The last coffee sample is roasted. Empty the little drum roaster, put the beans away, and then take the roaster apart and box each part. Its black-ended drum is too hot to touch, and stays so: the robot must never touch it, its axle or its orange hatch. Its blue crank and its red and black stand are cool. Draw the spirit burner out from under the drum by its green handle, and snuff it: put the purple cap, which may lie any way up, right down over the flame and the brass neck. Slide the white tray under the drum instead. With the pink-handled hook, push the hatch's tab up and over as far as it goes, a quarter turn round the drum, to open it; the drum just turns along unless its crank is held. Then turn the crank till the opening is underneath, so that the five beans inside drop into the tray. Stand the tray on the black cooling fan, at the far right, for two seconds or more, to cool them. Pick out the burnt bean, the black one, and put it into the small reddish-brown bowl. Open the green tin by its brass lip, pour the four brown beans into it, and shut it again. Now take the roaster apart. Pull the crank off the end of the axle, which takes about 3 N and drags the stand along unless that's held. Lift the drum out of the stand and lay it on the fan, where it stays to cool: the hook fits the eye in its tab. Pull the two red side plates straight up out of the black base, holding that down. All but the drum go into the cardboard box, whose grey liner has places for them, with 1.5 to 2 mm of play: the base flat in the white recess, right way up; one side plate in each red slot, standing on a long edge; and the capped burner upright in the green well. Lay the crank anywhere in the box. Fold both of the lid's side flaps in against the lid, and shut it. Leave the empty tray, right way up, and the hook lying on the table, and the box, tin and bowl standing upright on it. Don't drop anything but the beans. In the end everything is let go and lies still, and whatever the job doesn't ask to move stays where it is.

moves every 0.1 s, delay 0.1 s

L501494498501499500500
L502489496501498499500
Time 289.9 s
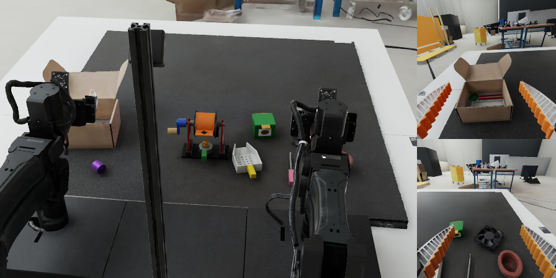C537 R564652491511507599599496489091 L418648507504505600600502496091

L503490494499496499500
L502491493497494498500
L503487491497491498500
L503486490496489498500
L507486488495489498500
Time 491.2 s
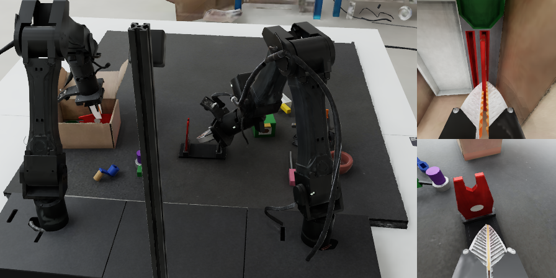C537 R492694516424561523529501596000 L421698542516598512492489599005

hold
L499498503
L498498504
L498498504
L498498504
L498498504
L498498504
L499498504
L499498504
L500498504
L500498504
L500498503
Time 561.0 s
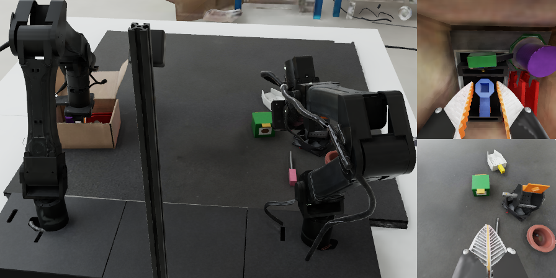C537 R546667499491568572599502510000 L411701529494600504491495599031

hold
hold
hold
L500478501501500500500
L500458503503500500500
L500443499502501500500
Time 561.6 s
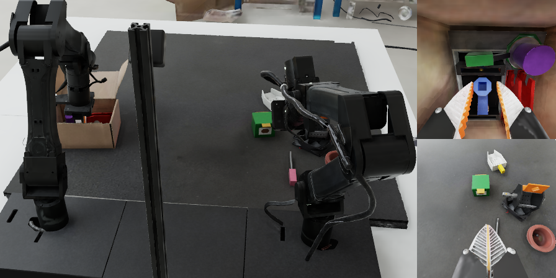C537 R546667499491568572599502510000 L411699530494600505491495599031

L500435491
L500432488502509502500
L500434487502518504500
L497450495506532510500
L495465503511544515500
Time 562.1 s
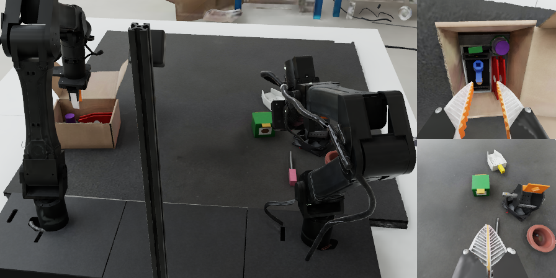C537 R546667499491568572599502510000 L409676532492599513502487599031

L489475505514548518469
L485480507516550519469
L488479513518552518488
L493477518521554516500
L493475519522554517500
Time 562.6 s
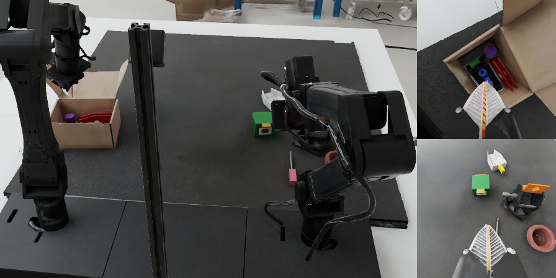C537 R546667499491568572599502510000 L405671532487594530557482580000

L494474519523554518500
L497473519523555518500
L499472519523555518500
L501474517522551516500
L503477514520546514500
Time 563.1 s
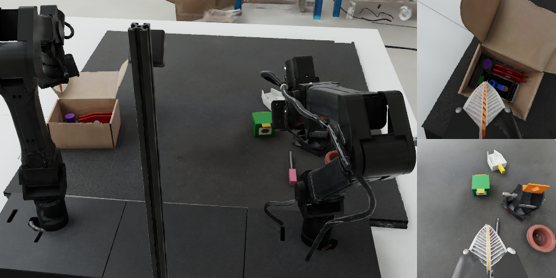C537 R546667499491568572599502510000 L400666534494586550594488533000

L501491506512532510500
L498503498504520506500
L501503498503512503500
L503499501505509501500
L506498503505507499500
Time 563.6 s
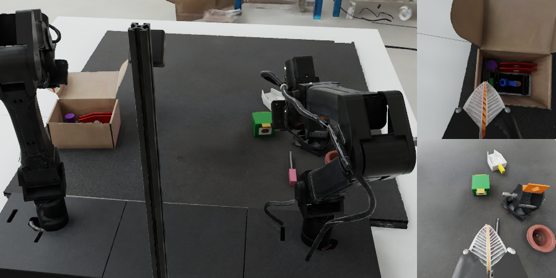C537 R546667499491568572599502510000 L397667533498585552599496511000

L507496504506506499500
L507495505506505499500
L506495505506505498500
L505493506506504499500
L504491506506503499500
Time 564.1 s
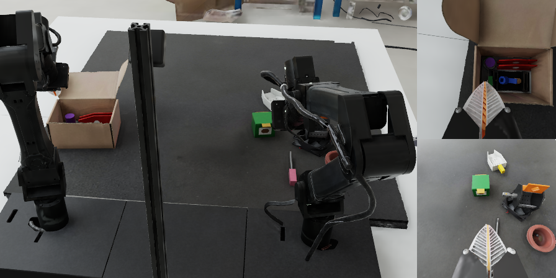C537 R546667499491568572599502510000 L399669532501585552600495507000

L502491505505502500500
L501494503503501500500
hold
hold
L499502499
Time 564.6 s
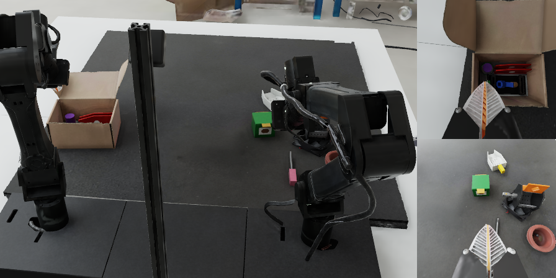C537 R546667499491568572599502510000 L399666534502583556600494505000

L499502499
L499502499
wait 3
L495510503500503499500
L490518506500507499500
L480521513505514498500
L475522519509521498500
L467511532515524499500
L463499544521526501500
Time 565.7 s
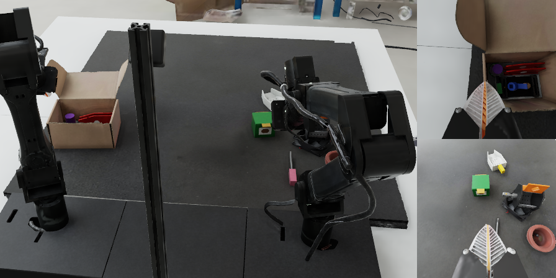C537 R546667499491568572599502510000 L388673537510580559600492495000

L476496558516518501500
L488493569510509501500
L508491566504504500500
L522493557500502498500
L532494533
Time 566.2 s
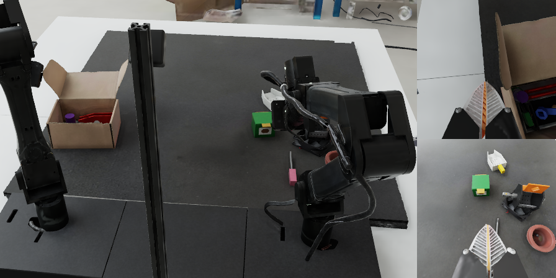C537 R546667499491568572599502510000 L383672558518572567598494481000

L535495513497497499500
L537497505497496500500
L537493505500495501500
L536492506503495501500
L534494508505495501500
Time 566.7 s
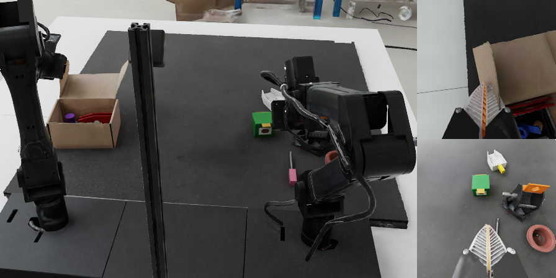C537 R546667499491568572599502510000 L398671562519573565598493480000

L530511508502496501500
L527527508499496500500
L519520506500497501500
L512514504501499501500
L505510503
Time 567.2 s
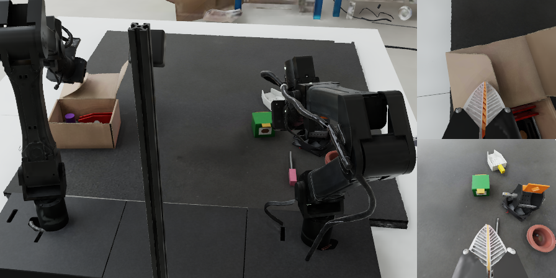C537 R546667499491568572599502510000 L408675563519572566598493479000

L503506504
L499495495
L495485486499499500500
L494478473497495500500
L493471465496490500500
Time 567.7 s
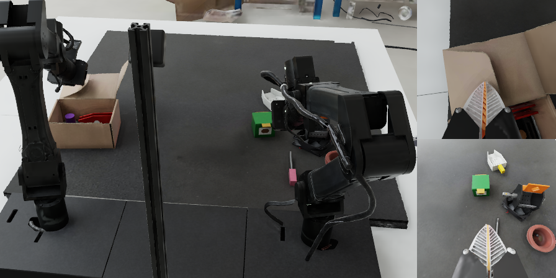C537 R546667499491568572599502510000 L408673560519572567598493480000

L515476463498482500500
L537486464499475500500
L557505460496472500500
L562513459495470501500
L555516472498466501500
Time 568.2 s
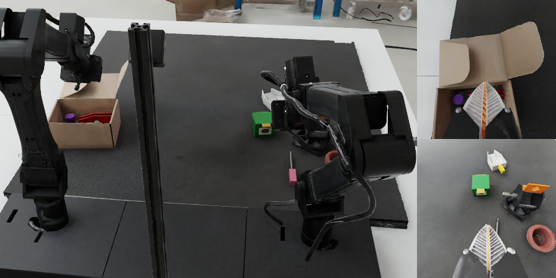C537 R546667499491568572599502510000 L427667546508571570600494495000

L551516485501464502500
L544516503502470503500
L539516518501475504500
L518506539501484503500
L502501553500492503500
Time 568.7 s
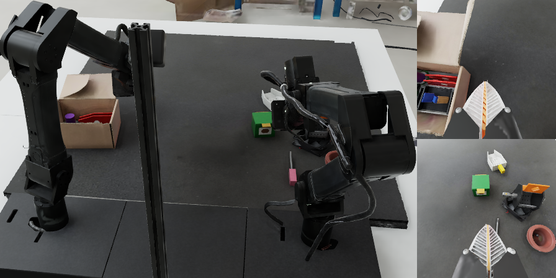C537 R546667499491568572599502510000 L450673547492572569598494518000

L484496550499496504500
L474496544497497504500
L468495520496500504500
L467493504496502503500
L467494498497503503500
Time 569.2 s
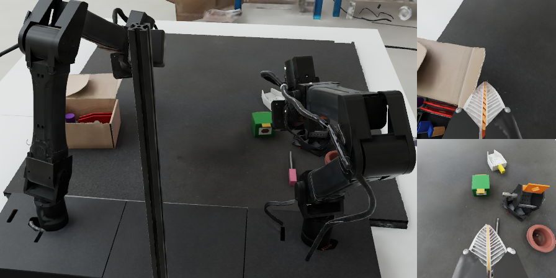C537 R546667499491568572599502510000 L440669563488571570597493524000

L467489498500503501500
L468491501503503500500
L470496504504503500500
L474514505501503500500
L477527507499502501500
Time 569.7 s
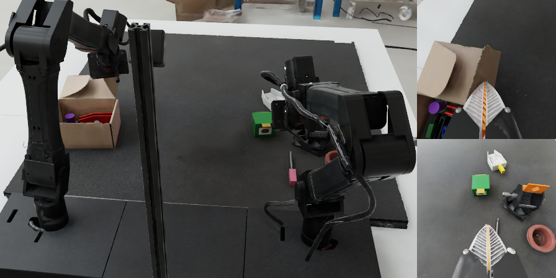C537 R546667499491568572599502510000 L425671562488572569597494523000

L485523505500502500500
L492520504
L498515502
L501510504
L501509503
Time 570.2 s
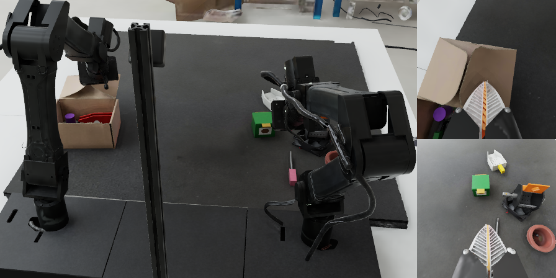C537 R546667499491568572599502510000 L421674563489571569597493522000

L500510502
L500510502
L500510501
L500510501
L500506501
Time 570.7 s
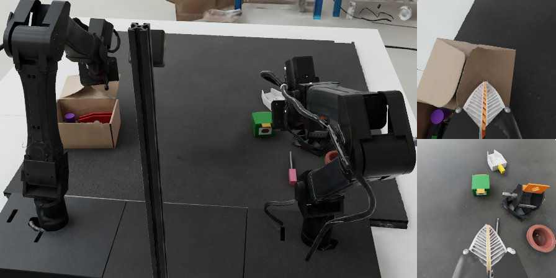C537 R546667499491568572599502510000 L421676563490572569597493522000

L500502501
hold
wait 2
L506485492501498500500
L512472484502496500500
L518465483503490502500
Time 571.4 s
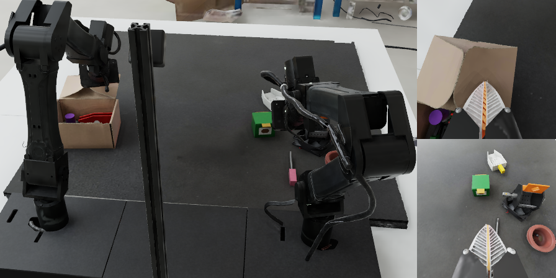C537 R546667499491568572599502510000 L421677563489572568597494522000

L523459483505485503500
L526471498510473506500
L526482512515463508500
L526496520518456511500
L524511517518454514500
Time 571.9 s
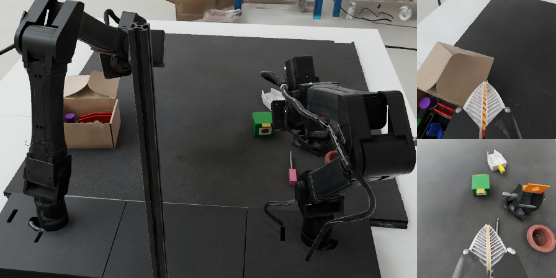C537 R546667499491568572599502510000 L437668567469562573590493544000

L513522507516457517500
L504526500516461518500
L493526492512467519500
L489525488509473519500
L475515488506477517500
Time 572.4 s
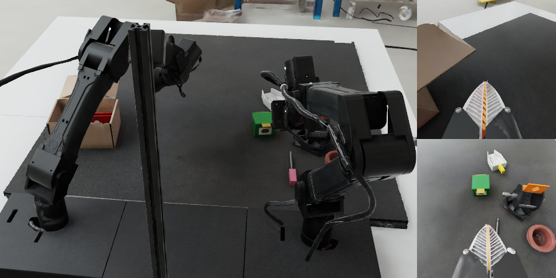C537 R546667499491568572599502510000 L445685573433544560564492577000

L467505491505481515500
L460491495504487511500
L456482499504491508500
L452481498500494506500
L455475499499496503500
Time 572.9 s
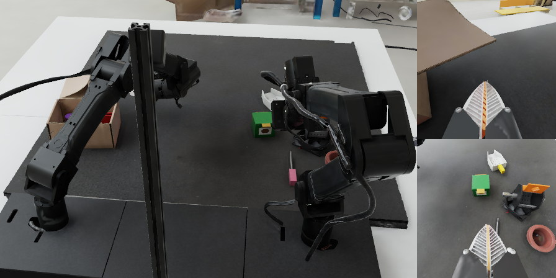C537 R546667499491568572599502510000 L432693572421538549551495586000

L471446501501498501500
L483424503501499500500
L501420495501501498500
L509423485499501497500
L505429473496500496500
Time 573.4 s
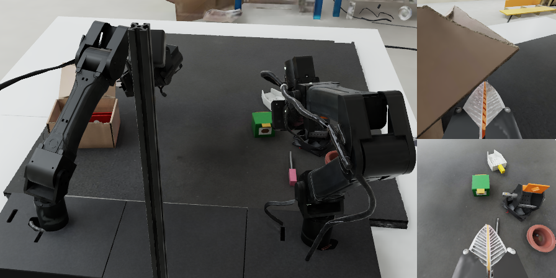C537 R546667499491568572599502510000 L425679573422540548549492587000

L501433465493498495500
L499437456492497493500
L497440452492495491500
L495452444490495489500
L493462438488496489500
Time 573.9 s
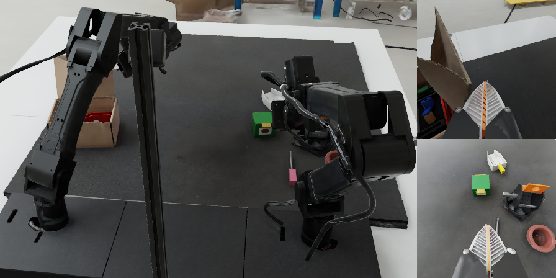C537 R546667499491568572599502510000 L427663563426552543545490589000

L494474439488501488500
L496483442489505488500
L494496449489510487500
L492505457491514486500
L494514463491521486500
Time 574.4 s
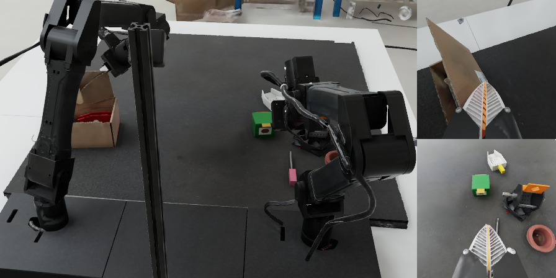C537 R546667499491568572599502510000 L424662543439569539548494587000

L496519468492526486500
L497522476492529487500
L500524481493531488500
L500524487494528490500
L500524490494526492500
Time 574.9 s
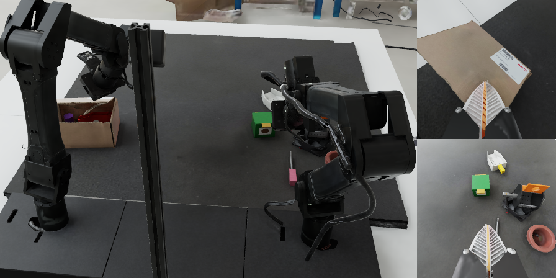C537 R546667499491568572599502510000 L420676530462583542571497570000

L500520496495519493500
L500517498497513494500
L502506500499508495500
L502501499500505497500
L502498499500503498500
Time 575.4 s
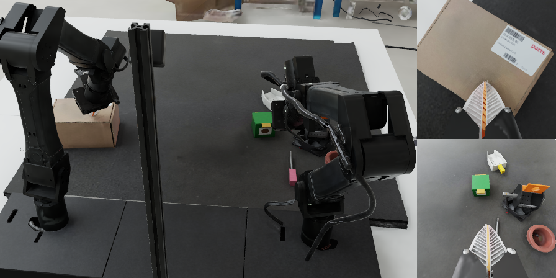C537 R546667499491568572599502510000 L419684529473587542581496559000

L502498498500502498500
L502498498
L502498498
L501498498
L502498498
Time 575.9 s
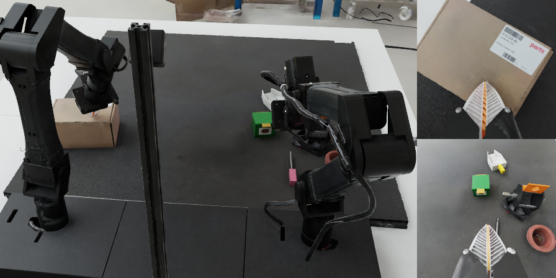C537 R546667499491568572599502510000 L419684529474587543581496558000

L501498498
L501498498
L500498498
L499498498
L499498498
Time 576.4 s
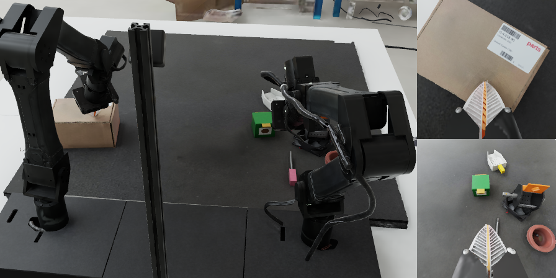C537 R546667499491568572599502510000 L420684529477587543582493557000

L498498498
L498499498
L498499498
L498500498
L498500498
L498500499
L498500499
L498499500
L498499500
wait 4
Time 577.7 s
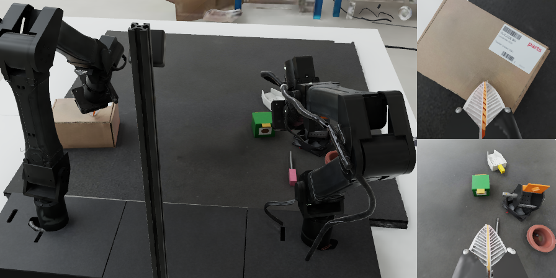C537 R546667499491568572599502510000 L419683529476587543582494558000

hold
R500500500501500500540 L501487502502500499500
R500500500500500500540 L502475504
R500500500500500500526 L501460500504503500540
L501450497505506500540
L504459485506515502526
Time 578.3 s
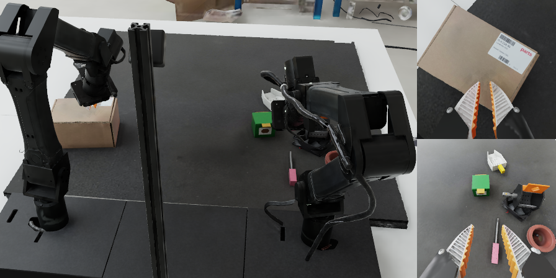C537 R546667499491568572599502510040 L419674529477585547582492556038

L508471478507522504500
L508483471506525505500
L507491468505526506500
L502494473504521504500
L499496476502517502500
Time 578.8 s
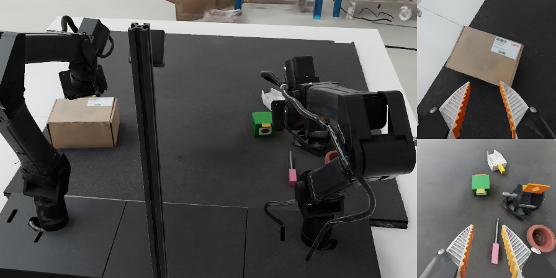C537 R546667499491568572599502510040 L418662518483579559593494535039

L500498483502512501500
L501500487501508500500
L502503492499505499500
L503505496498504498500
L504507499498503498500
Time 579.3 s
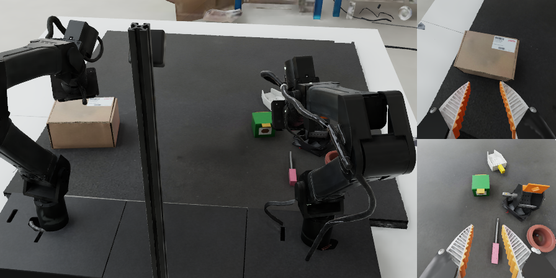C537 R546667499491568572599502510040 L417659513486576564596495527039

L504507500498503498500
L505507500498502497500
L504507500498502497500
L504506500499502498500
L503505501
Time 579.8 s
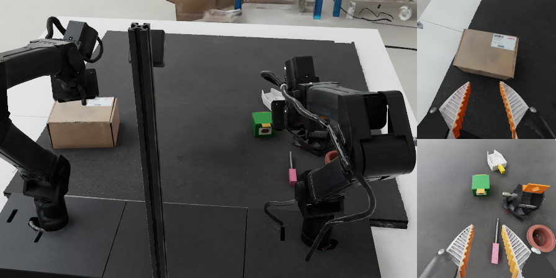C537 R546667499491568572599502510040 L418660513488577563596495526039

L503502502
L502500503
L501499503
L501499503
L501498503
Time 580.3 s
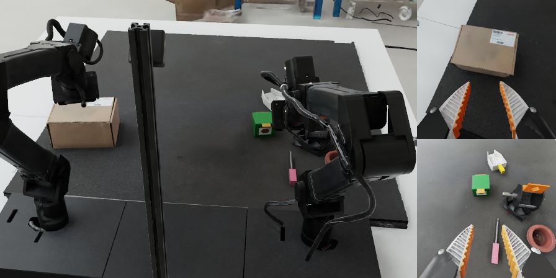C537 R546667499491568572599502510040 L418661512489578562597494525039

L500498503
L500499502
hold
hold
hold
